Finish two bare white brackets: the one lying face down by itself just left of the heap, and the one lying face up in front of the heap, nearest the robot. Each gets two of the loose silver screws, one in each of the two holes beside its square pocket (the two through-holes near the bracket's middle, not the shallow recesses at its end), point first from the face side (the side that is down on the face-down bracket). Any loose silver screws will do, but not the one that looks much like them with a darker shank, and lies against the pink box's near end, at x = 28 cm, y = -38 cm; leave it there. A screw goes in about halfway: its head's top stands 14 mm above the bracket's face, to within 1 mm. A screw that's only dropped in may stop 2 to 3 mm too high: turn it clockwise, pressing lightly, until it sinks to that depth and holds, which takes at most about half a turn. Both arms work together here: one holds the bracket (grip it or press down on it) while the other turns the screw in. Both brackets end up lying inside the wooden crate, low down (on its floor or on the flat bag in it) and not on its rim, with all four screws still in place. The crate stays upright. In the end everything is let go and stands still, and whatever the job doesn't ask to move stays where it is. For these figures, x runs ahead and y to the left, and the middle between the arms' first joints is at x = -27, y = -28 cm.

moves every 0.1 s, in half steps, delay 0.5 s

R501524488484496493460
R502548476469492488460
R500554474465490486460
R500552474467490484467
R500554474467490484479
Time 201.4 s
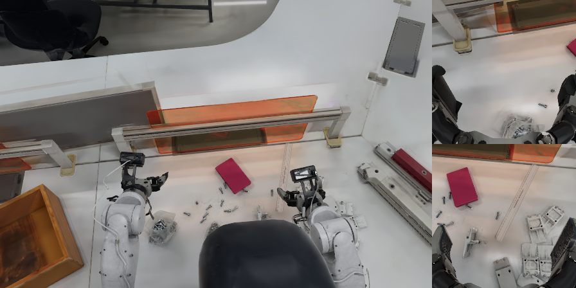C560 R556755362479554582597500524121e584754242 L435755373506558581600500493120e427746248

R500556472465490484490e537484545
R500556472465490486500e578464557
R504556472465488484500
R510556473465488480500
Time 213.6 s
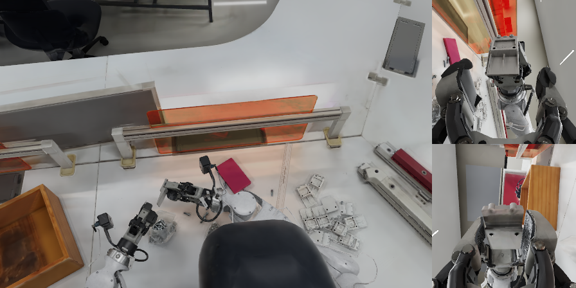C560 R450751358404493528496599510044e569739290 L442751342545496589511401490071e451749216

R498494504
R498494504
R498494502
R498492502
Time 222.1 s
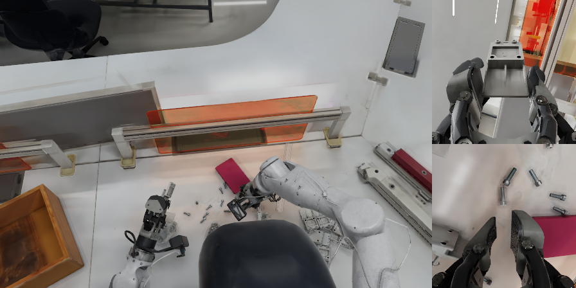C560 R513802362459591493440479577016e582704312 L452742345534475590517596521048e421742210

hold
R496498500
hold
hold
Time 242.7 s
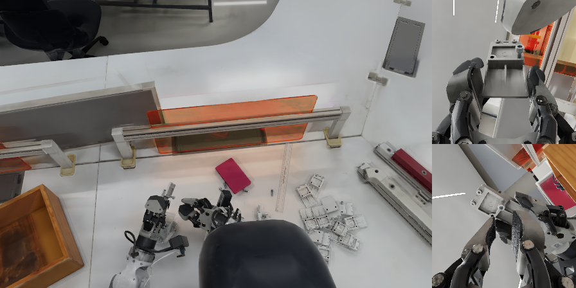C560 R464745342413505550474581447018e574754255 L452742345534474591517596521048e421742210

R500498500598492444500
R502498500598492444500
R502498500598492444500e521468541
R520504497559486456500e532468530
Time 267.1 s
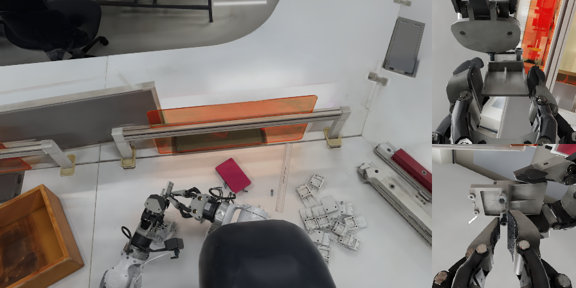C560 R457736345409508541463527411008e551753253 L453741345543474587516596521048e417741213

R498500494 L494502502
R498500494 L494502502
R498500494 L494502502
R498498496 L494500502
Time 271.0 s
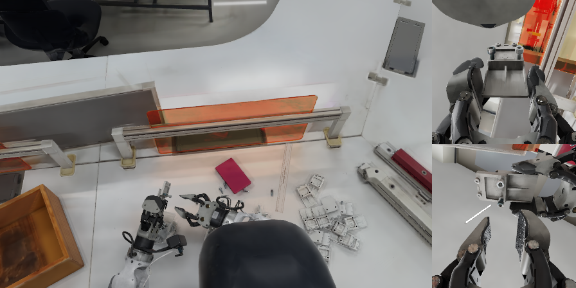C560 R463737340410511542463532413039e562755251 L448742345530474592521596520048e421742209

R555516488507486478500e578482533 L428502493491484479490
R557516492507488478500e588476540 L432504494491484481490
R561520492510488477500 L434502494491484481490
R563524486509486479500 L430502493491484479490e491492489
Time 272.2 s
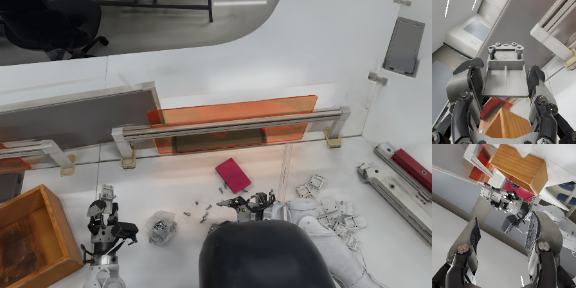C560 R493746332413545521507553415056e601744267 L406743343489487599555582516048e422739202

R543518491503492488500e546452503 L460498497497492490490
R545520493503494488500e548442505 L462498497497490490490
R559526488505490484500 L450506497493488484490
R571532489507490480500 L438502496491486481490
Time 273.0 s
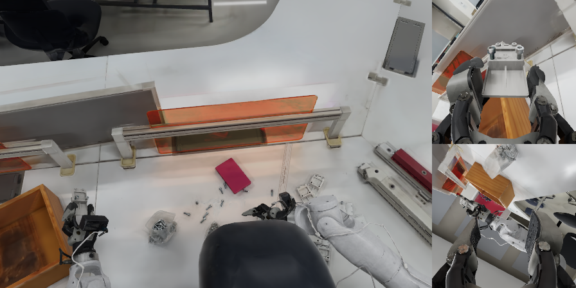C560 R515754328422561513530555422056e622725267 L386745341471501596569570520048e422740203

R545522493503494488500 L462502499497490490490
R544522495503494488500 L464504500495490488490
R557528490505490484500e519456491 L454510497493488482490e485500519
R571536489505490480500e521448489 L442510496493486482490e482500523
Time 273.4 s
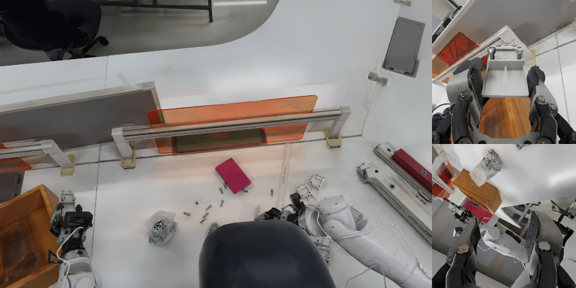C560 R525759326427568511540555426056e629716266 L376746341464509593574563523048e422741205

R547522493503494488500 L462504497495492490490
R542522495503494488500 L466506500495490490490
R555528492505490484500 L456514497493488484490
R569536491505490480500 L448514499493486482490
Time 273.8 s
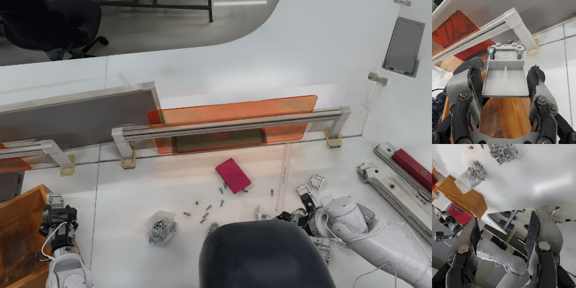C560 R536764324434574509550553431056e633708264 L367748340458517589579555527048e421742209

R545524493503494488500 L464504500495490490490
R543524493503492488500 L468508500495490490490
R555532490505488482500 L460516497493488484490
R567538488505490480500 L450518497493486482490
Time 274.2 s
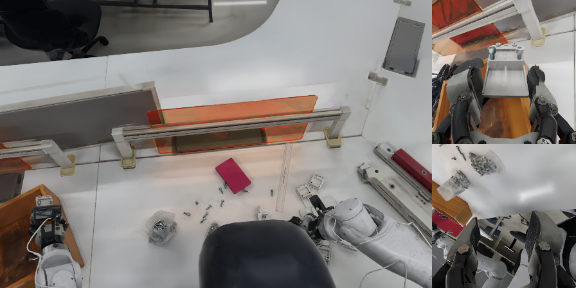C560 R546769322441581508560549437056e636701262 L358750339453526584582547531048e419742212

R541524493503494488500 L468508500497492490490
R543528491503492486500 L470514500495490488490
R553536489505488480500 L460524497491486479490
R557540488505488480500 L456520497491486481490
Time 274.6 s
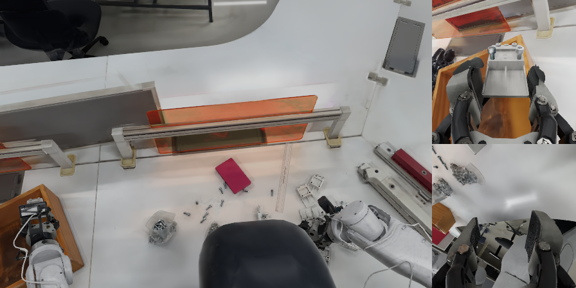C560 R557775321450586507569545443056e637697260 L350753339449535579584540537048e417743218

R553542489505486478500 L454524499491484479490
R559546490508484474500 L452536499492480475490
R541534491505490482500 L462526499493486482490
R533536490503488480500 L464532498493486482490
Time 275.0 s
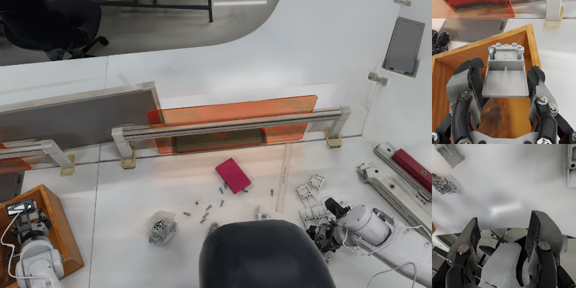C560 R567781319460591508578539450056e638694258 L343757338447545572585532542048e415742224

R538546497508484472500 L458548497490480475490
R524550494508482470500 L458560497488478469490
R516546495508482470500 L464560502488478469490
R500528496503488484500 L478536501493486482490
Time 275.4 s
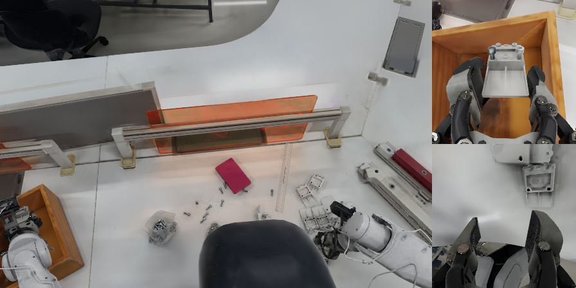C560 R578789318474596510588528461056e638693257 L334764337447557563584521551048e411741233

R494512494 L486540501493488484490
R498502500 L482558499489484477490
L486548499491486481490
L492546501495492488490
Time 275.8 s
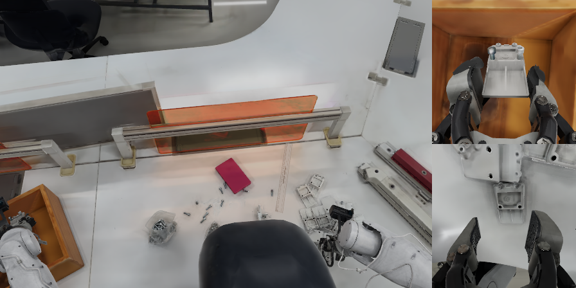C560 R586797318493599515596511472056e637697259 L326774336451571551579510561048e408738243

L492562499497494492490
L494570496495494492490
L496540498496496494490
L500530496
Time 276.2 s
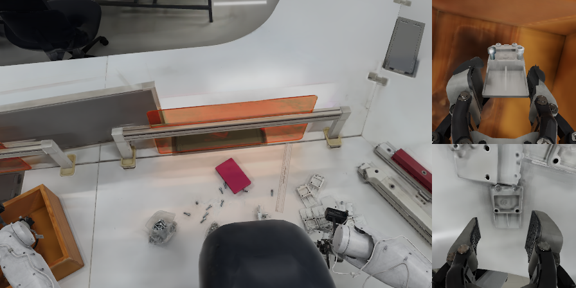C560 R585799318496599515597507476056e637700260 L322784336457580542573503569048e405733252

L502532494
L509538491
L509528493
L509524489
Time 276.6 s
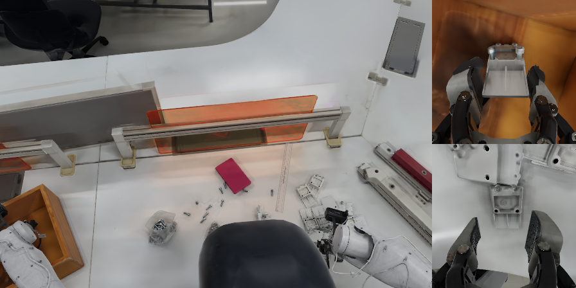C560 R585799318496599515597507476056e637700260 L321796336461584537569500572048e403729258

L515528485
L517532483
L517532481
L515526483
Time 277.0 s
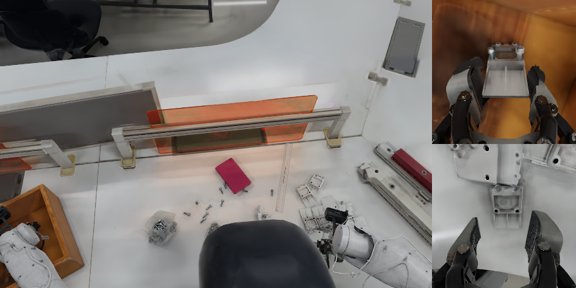C560 R585799318496599515597507476056e637700260 L321800336460583538568499573048e403729259

L513524485
L511522487
L509516489
L507512490
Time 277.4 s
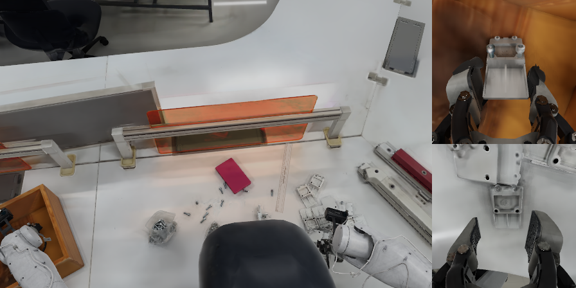C560 R585799318496599515597507476056e637700260 L322803335460583538569500573049e404730258

L505510492
L504510494
L504508494
L504508494
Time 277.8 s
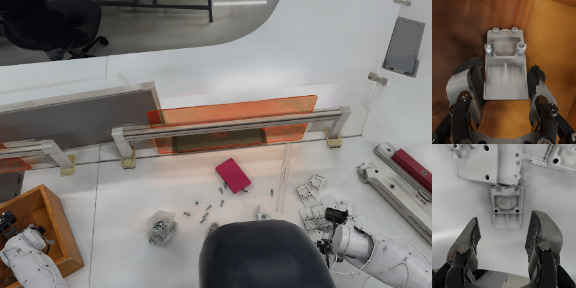C560 R585799318496599515597507476056e637700260 L324806333460584538569500573049e405732257

L504508494
L502506494
L502504496
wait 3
R504530506500496500500 L500502500500500500517
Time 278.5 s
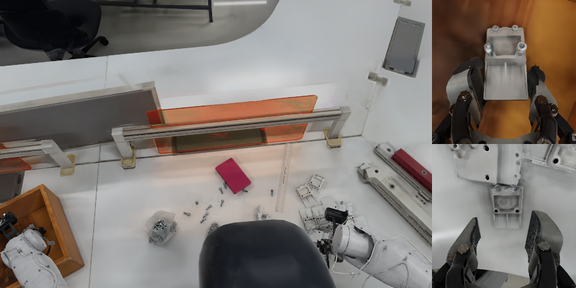C560 R585799318496599515597507476056e637700260 L324806332460584538569500573048e406732256

R507558511500494500500 L500500500500500500517
R504546504 L500498500500500500514
R502530500 L496462506
R500524504 L496434506
R500524502 L491434507
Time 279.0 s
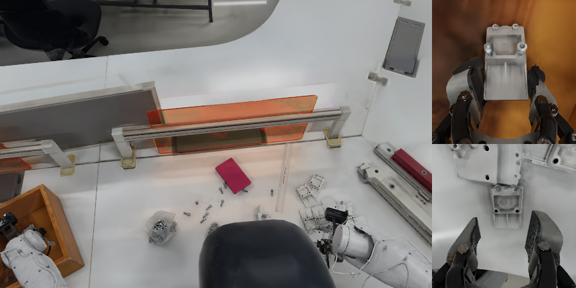C560 R585800318496599515597507477056e636701260 L325807332461584537569500573049e406732256

R498512500500498502460 L492434505
R498504498502498502460 L494428502
R502502498500500500460 L490430505
R502502498500500500460 L490432503
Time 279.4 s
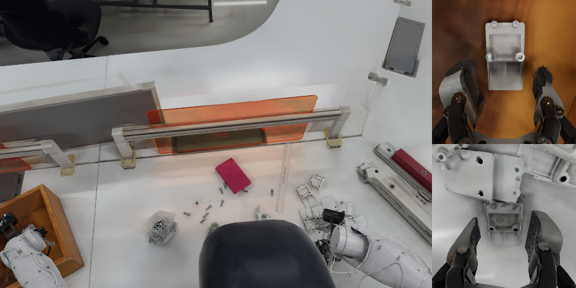C560 R586808320496599515597507478056e635705262 L326804332462585536569500572063e406733255

R502502498500500500460 L494432504
L492434505
L494460504
L494464506
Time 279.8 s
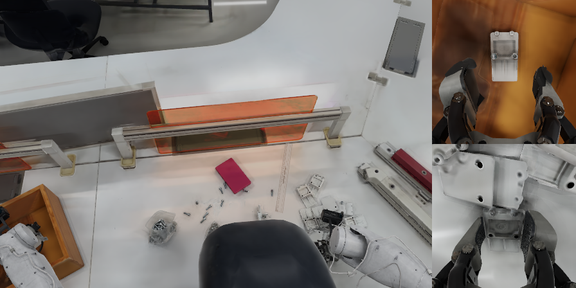C560 R586810320495599515597508479044e634706262 L325792332462585536569500572063e405733253

L496464504
L494460506
L496466504
L496472504
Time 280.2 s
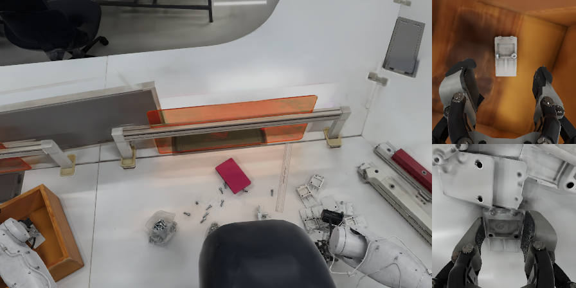C560 R586810320495599515597508479044e634706262 L325781332461585536569500572063e404732252

L496476504
L496476504
L496476504
L494476504e486492493
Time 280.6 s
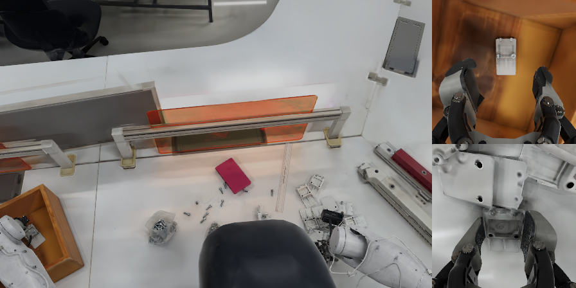C560 R586810320495599515597508479044e634706262 L325776332462585536569500572063e403732253

L496480504e487492491
L494488500
L498496502
L498496500
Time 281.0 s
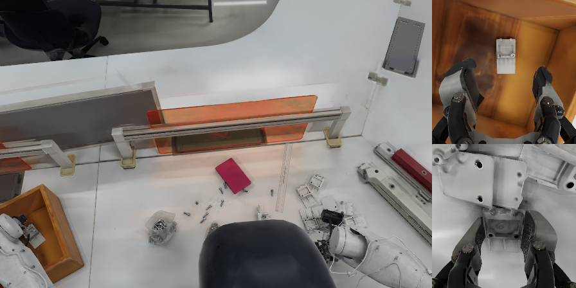C560 R586810320495599515597508479044e634706262 L325772332461585536569500572063e402731253

L498496500
L498496502
L498496502
hold
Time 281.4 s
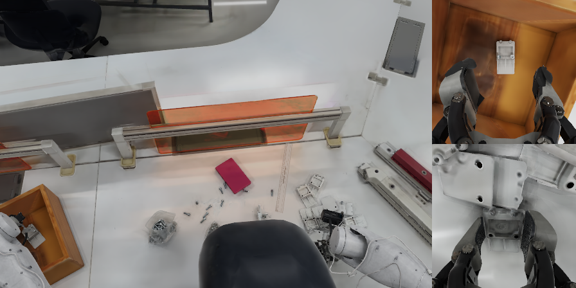C560 R586810320495599515597508479044e634706262 L324770333461585537569500573063e401730252

hold
R488456501502500504490 L512460501504504502507
R472410504503500508490 L524424502508506505507
R459404515511498517490 L526432502514512507500
R455426517513498521490 L526460500515514509500
R457440511511498521490 L528480496515514509500
R469460508509498515490 L520488497512510505500e503512458
R465462510509500515490 L522490495512510505500e501510456
R451456509509500517490 L528486496511514509500
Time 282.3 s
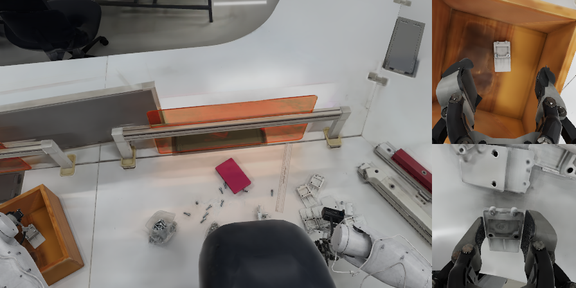C560 R582800320491598517597513479044e636701260 L327760333461582542571498570069e401731249

R443448512511498519490 L538484497515516509500
R459462511507498514490 L528490496512510507500
R459466513507498513490 L530492496512510505500
R447460515509498515490 L542488499514514507500
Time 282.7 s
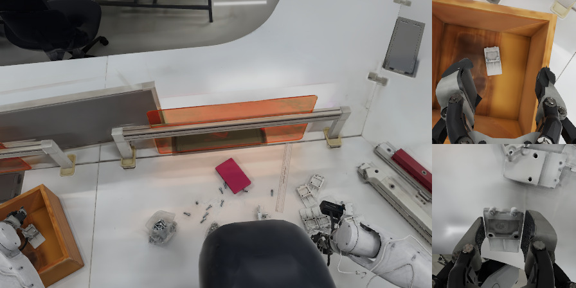C560 R574790322478595523594527481044e638695258 L332755334462575554577494563070e403735242

R433454516511498519490 L548488497516514507500
R453466511507498514490 L534494496512510505500
R451468511507498513490 L536496496512510505500e520510465
R441464514507498514490 L546492499514514507500e527512460
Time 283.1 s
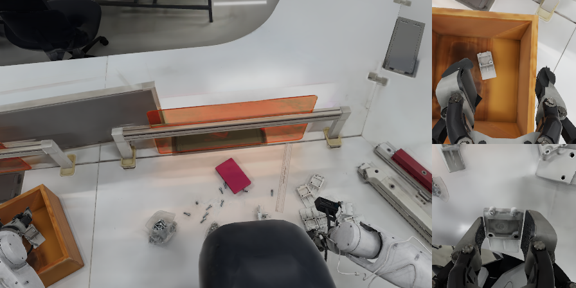C560 R565782324467590528591538483044e638694258 L338752334463567564583493555070e407738235

R429458513509498519490 L556496496513516509500
R451468513507500513490 L540498497512510505500
R451470511507498513490 L542500497512510505500
R441466514507498514490 L552494497514512507500
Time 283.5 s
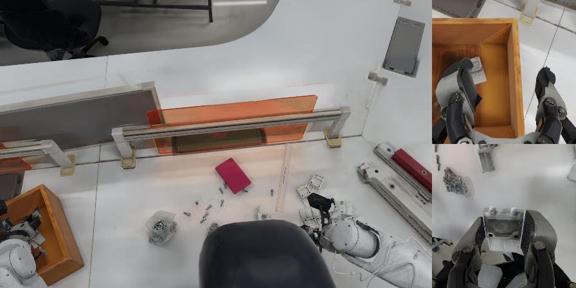C560 R555775326458585532587548486044e638695259 L346749334467559574588492547070e412742229

R429460515509498519490 L562498496516514507500
R449470511507498513490 L546500497512512505500
R449472511507498513490 L548504495510512505500
R439468514507500514490 L558498498514514507500
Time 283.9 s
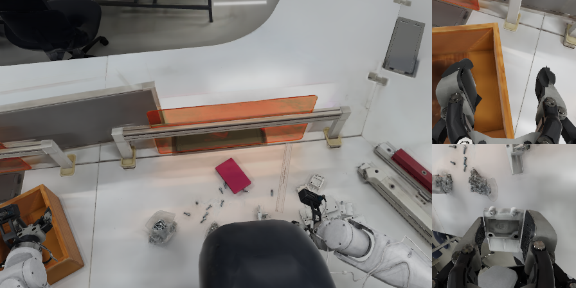C560 R544769329450579535582556488044e636700261 L356747335471550582592492537070e418744222

R429464515507498516490e473554520 L568502498516514507500
R449474513505498512490e479540513 L550504497510510505500
R449478513505500512490 L552506497510510505500
R441474516507500514490 L562502498513514509500
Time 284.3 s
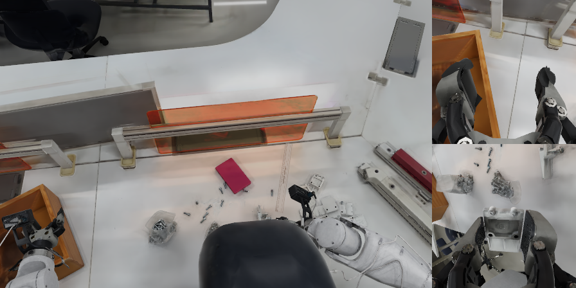C560 R533764331443572538576564492044e634706264 L366746335477539589596493528070e425745217

R429468513509498519490 L574506497516516507500
R451476511507500513490 L552506497510510505500
R451480511505500512490 L552506497510510505500
R439476516507500514490 L564502498514514507500
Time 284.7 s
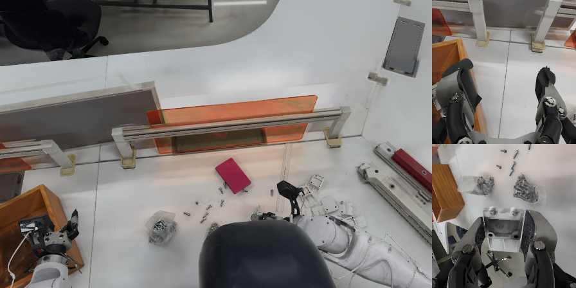C560 R522758334436565541570571495044e629714268 L377745335483529594598495519070e431746211

R429472515507498516490 L576508497514516505500
R449478511505498512490 L554506498510512505500
R449480513507500513490 L554506498510512505500
R439478518509500517490 L564504498514514507500
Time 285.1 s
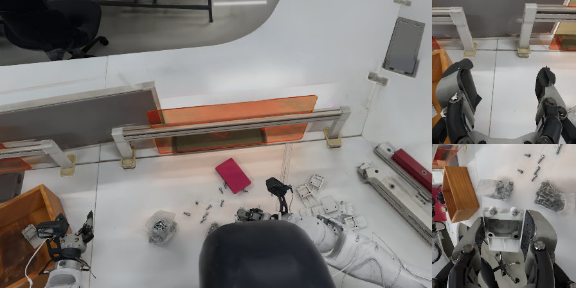C560 R510754336430557543563578499044e624721271 L389745335490519598599499510070e437745206

R427474515509498519490 L574510497514516505500
R451482513505498512490 L552510497510510503500
R449482513505498514490 L552508497510510505500
R439480518509500519490 L564506498514514507500
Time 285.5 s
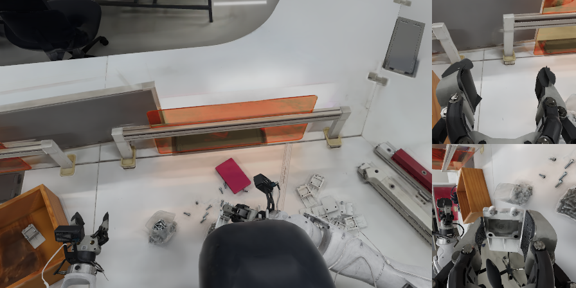C560 R499750339425548545555583503044e616727275 L401744335499509600600503501070e442744203

R429478515509500521490 L574510497514516505500
R451486511505500512490 L554510498508510503500
R451488513507498514490e454526501 L554508498510510505500
R439484520511498521490e442530500 L566504498516514507500
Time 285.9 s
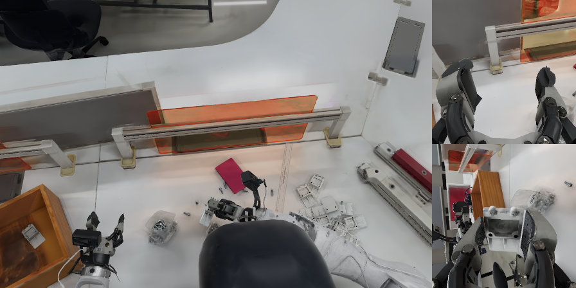C560 R487746342420537547546589508044e608733279 L413744335507499600599508493070e445743200

R433488518507498522490 L572508499514516507500
R455492513505500514490 L550508499510512505500
R467496510505500512490 L540506499508510503500
R471494510505500514490 L538504501508508505500
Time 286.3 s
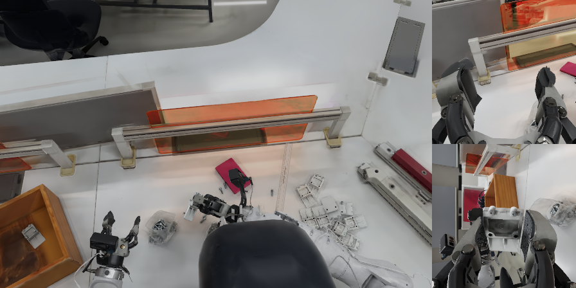C560 R476743345416525548535593513044e599737281 L425744334516490598598513485070e446743199

R475498510505500512490 L536502500508508505500
R481500509503500508490 L530502500506506502500
R484500505502500506490 L524502500506506502500
R486496505504500506490 L520502499504504502500
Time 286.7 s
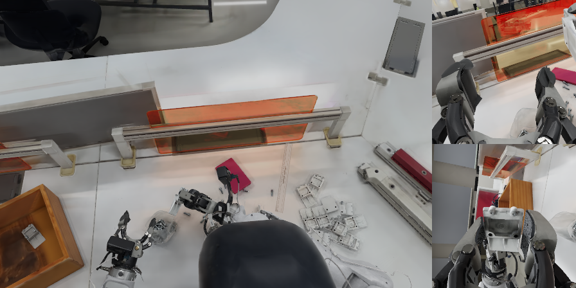C560 R465741348413512548523595519044e590742281 L437745334525482595596519478070e445743199

R488496505504500506490 L516502501504504502500
R490496505502500506490 L516500501
R490496503502500506490 L516502501504504502500
R490496503504500506490 L516500499
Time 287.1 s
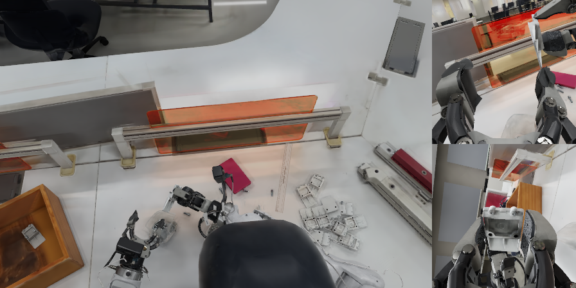C560 R460740349412504548516596522044e585743281 L443745334530478593594523475070e444743199

R494498504 L510502501
R498498502 L504502500517490543500
R500496502 L502500500533478584500
R500494500 L504500498536474597500
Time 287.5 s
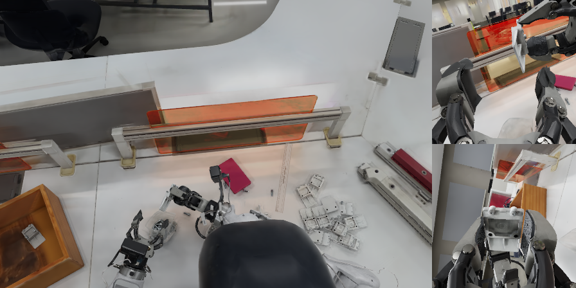C560 R458740350412500548512596523044e583744282 L447745334533476591593525473070e443743200

R500494500 L504500498536474597500
R500494500 L504500496538474597500
R500494500 L502502498538474597500
R500496500 L502504500519484553500
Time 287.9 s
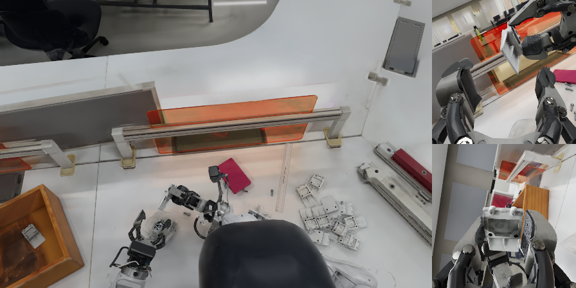C560 R457741351412498548511596524044e581744282 L448745334534475591586547481070e442743200

L500502500503496510500
hold
hold
hold
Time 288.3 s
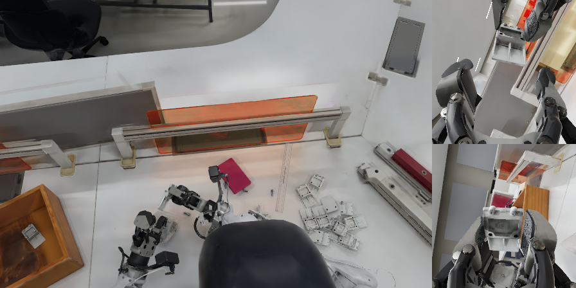C560 R457740351412497548510596524044e581744282 L448745334534474590531594515070e438743200

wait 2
L511496517
L516492531
L516486535
L512488529
L509490523e483504517
L507492518e477502515
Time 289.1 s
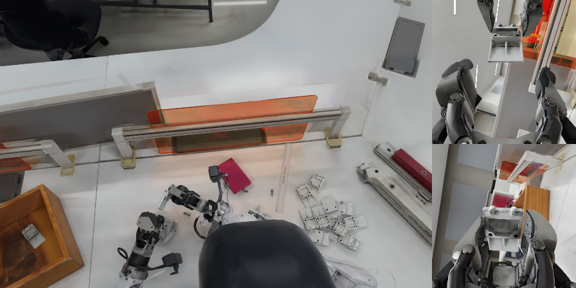C560 R457740351412497548510596525044e581744282 L448745334534475591517596521070e438743200

L507494516
L505494516
L503494516
L505494514
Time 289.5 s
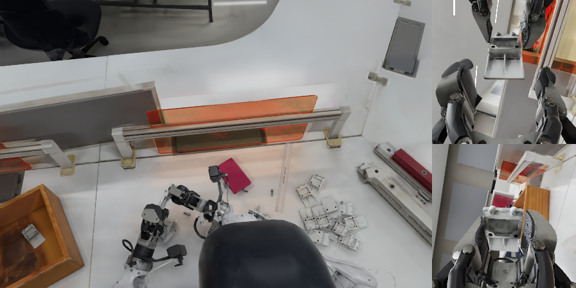C560 R457740351412497548510596525044e581744282 L451743340534475591517596521070e438745204

L503496512e479500511
L501498508500498500460e478498507
L500498502500500502460
L500498500502500502460
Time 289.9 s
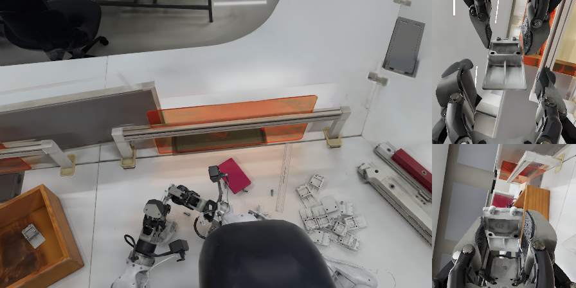C560 R457740351412497548510596525044e581744282 L452742343534475591517596521070e435745207

L500500502500500500460
L500500502500500500460
L500500502500500500460
hold
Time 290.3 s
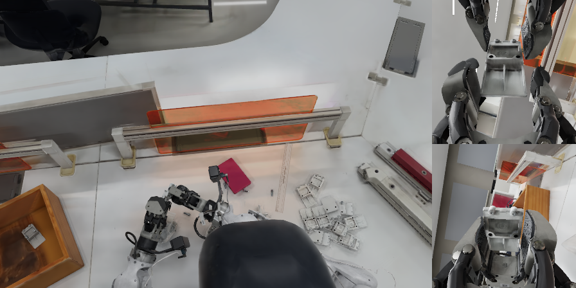C560 R457740351412497548510596525044e581744282 L453742345533475591517596521053e433745208

hold
hold
hold
R498500500500500500523
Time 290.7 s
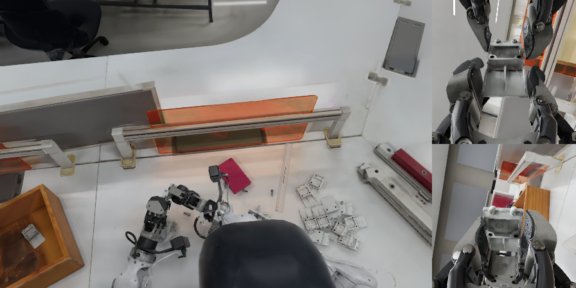C560 R457740351412497548510596525044e581744282 L453742345534474591517596521048e433745208

R498500500500500500523
R498500500500500500520
R500502500500500498505
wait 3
R527502486
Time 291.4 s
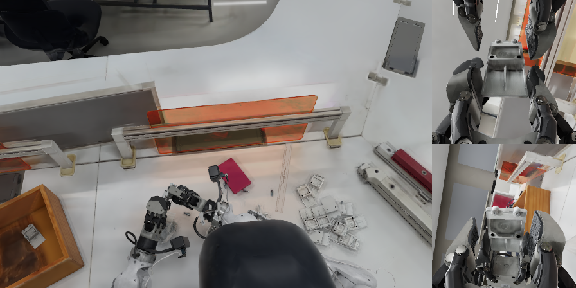C560 R457739351412497548510596525063e581744282 L453742345534475591517596521048e433745208

R554502471
R550506475
R525504490540502477460
R506502498583504455460
R502498500598502446462e518472533
